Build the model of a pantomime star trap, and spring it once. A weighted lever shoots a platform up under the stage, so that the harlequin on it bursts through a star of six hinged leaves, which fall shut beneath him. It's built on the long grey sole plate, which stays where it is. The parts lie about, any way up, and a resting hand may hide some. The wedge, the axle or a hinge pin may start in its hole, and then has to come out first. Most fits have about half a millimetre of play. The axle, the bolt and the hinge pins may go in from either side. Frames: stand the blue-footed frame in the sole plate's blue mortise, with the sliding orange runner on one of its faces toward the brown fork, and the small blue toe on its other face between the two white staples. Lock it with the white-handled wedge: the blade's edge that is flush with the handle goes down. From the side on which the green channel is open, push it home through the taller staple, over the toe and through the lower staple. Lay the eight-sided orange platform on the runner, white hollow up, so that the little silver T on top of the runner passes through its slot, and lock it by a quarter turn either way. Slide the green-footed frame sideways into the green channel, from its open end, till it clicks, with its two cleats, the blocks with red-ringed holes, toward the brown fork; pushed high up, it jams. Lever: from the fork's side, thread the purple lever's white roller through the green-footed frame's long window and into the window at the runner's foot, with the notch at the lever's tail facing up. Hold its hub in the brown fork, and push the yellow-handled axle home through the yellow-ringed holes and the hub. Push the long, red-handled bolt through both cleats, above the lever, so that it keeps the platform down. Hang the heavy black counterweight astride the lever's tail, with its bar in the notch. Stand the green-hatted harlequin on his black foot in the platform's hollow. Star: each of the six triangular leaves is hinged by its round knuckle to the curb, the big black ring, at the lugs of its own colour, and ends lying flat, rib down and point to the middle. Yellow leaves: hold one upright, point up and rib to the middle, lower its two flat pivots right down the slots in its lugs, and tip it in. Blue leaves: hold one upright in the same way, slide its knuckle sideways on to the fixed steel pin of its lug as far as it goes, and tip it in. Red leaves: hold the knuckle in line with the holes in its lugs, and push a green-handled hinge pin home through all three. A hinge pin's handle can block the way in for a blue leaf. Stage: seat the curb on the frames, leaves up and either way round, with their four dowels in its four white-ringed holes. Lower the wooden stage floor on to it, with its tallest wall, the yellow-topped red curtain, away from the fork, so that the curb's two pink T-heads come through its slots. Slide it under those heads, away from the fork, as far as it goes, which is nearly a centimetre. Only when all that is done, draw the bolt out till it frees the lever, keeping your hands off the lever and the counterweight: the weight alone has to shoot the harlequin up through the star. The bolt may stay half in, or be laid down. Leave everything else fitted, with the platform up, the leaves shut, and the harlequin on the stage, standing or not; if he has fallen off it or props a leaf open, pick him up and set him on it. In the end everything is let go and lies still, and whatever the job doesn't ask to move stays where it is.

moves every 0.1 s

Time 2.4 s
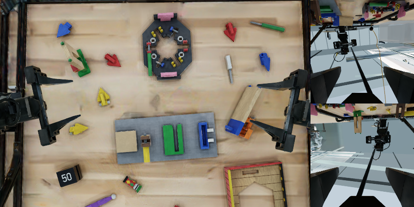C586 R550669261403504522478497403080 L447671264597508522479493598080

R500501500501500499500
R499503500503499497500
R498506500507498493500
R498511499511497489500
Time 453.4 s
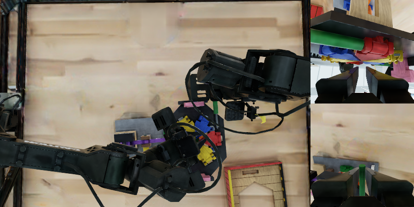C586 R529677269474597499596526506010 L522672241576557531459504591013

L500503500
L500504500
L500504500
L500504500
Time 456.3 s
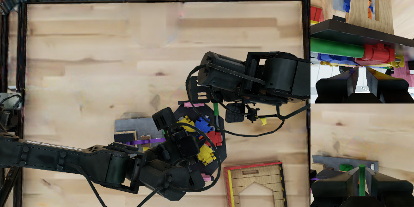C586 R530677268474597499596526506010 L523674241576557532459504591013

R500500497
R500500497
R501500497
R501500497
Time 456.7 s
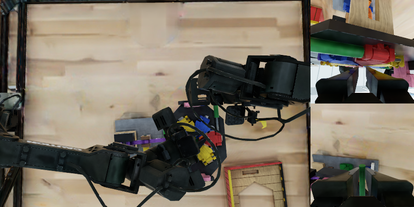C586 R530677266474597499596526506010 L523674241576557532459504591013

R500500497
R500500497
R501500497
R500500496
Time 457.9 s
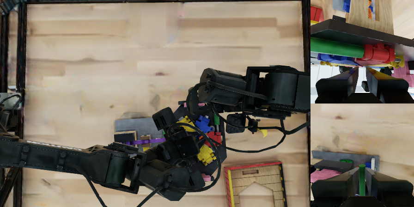C586 R530677262474597499596526506010 L523674241576557532459504591013

R501500495
R500500495
R500501496
R500500496
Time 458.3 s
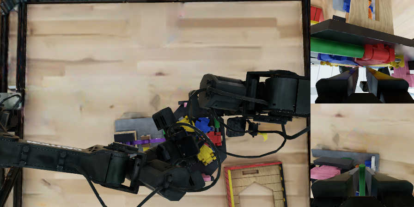C586 R530677260474597499596526506010 L523674241576557532459504591013

R501500495
R501500495
R501500496
R500500496
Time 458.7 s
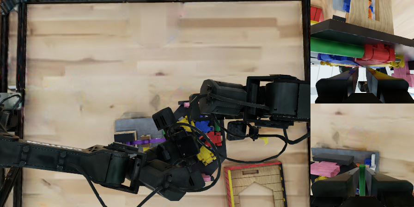C586 R530677258474597499596526506010 L523674241576557532459504591013

R500500495
R500501497
hold
hold
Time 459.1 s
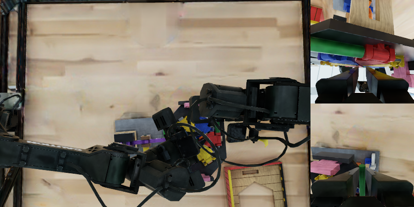C586 R530677258474597500596526506010 L523674241576557532459504591013

hold
R501501500499500500517
R501501500499500500517
R500500500500500500514
hold
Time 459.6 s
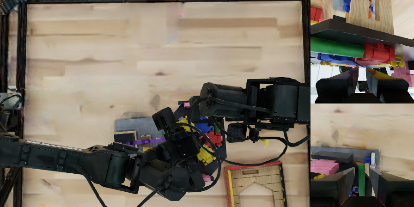C586 R530677257474597499596526506025 L523674241576557532459504591013

hold
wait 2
R501494500 L500493500
R502488500 L500485500
R504481500 L497475500
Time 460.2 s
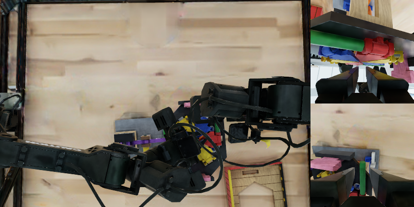C586 R531674257474597499596526506025 L523671241575557532459503591013

R505478500 L494468500
R504483500 L493472499
R502490500 L493481499
R501494500 L493486500
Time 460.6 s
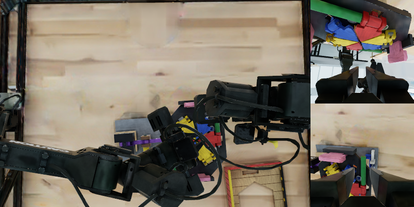C586 R532668257474597499596526506025 L520662241576557532459503591013

R501494500 L493485500
R501493500 L493484500
R501493500 L493484500
R501494500 L494486500
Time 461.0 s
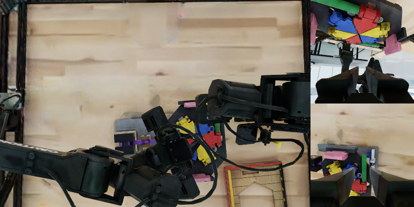C586 R532666257474597499596526506025 L517657241576557532459503591013

R501497500 L493486500
L492486500
L491486500
L491486500
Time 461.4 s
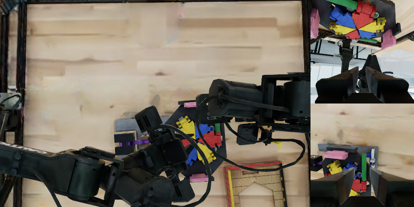C586 R532665257474597499596526506025 L515652241576557532459503591013

L491486501
L491486501
L491487501
L490487501
